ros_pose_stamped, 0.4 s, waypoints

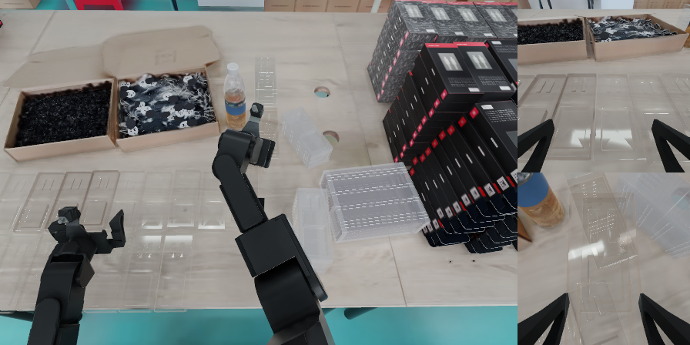R 617 -139 112, 54 -21 -82, -35 -94 1, 70. L 448 233 84, 93 1 -36, 1 -100 -1, 99. Camera 137 -130 764, 53 -2 -85, -2 -100 2
right_pose: {position: {x: 0.6173, y: -0.1386, z: 0.1122}, orientation: {x: 0.939, y: -0.168, z: 0.296, w: 0.057}}
right_gripper: {position: 0.0703}
left_pose: {position: {x: 0.4481, y: 0.2334, z: 0.0843}, orientation: {x: -0.823, y: 0.000, z: -0.568, w: 0.006}}
left_gripper: {position: 0.0994}

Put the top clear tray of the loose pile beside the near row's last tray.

right_pose: {position: {x: 0.4776, y: -0.0828, z: 0.0988}, orientation: {x: 0.950, y: -0.088, z: 0.298, w: 0.027}}
right_gripper: {position: 0.0593}
left_pose: {position: {x: 0.4481, y: 0.2354, z: 0.0826}, orientation: {x: -0.823, y: 0.000, z: -0.568, w: 0.006}}
